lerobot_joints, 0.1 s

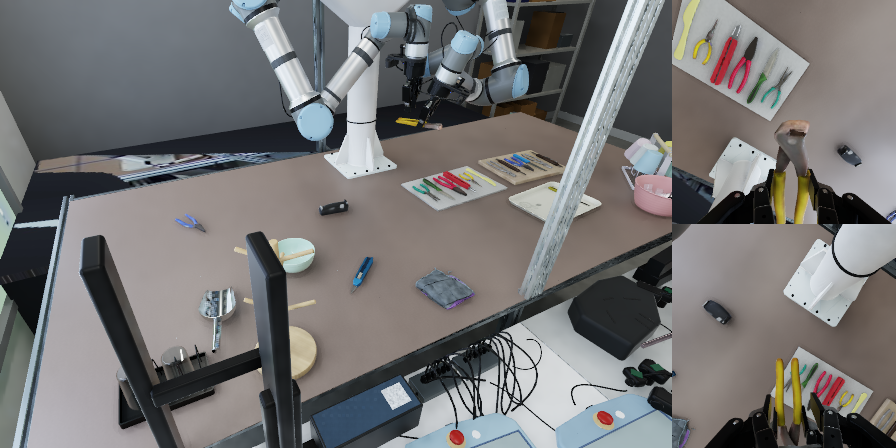R joints 27 -25 114 -139 107 -143, 328 6 360, 0 0 -100, -55 84 0, 53. L joints -41 -143 -107 -60 -138 -95, 371 35 308, -28 -19 -94, 56 -83 0, 43. Camera 1445 -870 789, -74 38 -56, 45 89 0
{"right_j1.pos": 26.8, "right_j2.pos": -25.4, "right_j3.pos": 114.4, "right_j4.pos": -139.1, "right_j5.pos": 107.2, "right_j6.pos": -142.6, "right_grip.pos": 60, "left_j1.pos": -40.6, "left_j2.pos": -142.6, "left_j3.pos": -107.4, "left_j4.pos": -59.9, "left_j5.pos": -137.6, "left_j6.pos": -94.7, "left_grip.pos": 49}

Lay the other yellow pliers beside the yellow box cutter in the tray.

{"right_j1.pos": 26.8, "right_j2.pos": -25.5, "right_j3.pos": 114.4, "right_j4.pos": -138.9, "right_j5.pos": 107.3, "right_j6.pos": -142.6, "right_grip.pos": 60, "left_j1.pos": -40.9, "left_j2.pos": -142.4, "left_j3.pos": -106.8, "left_j4.pos": -60.4, "left_j5.pos": -137.6, "left_j6.pos": -94.3, "left_grip.pos": 3}
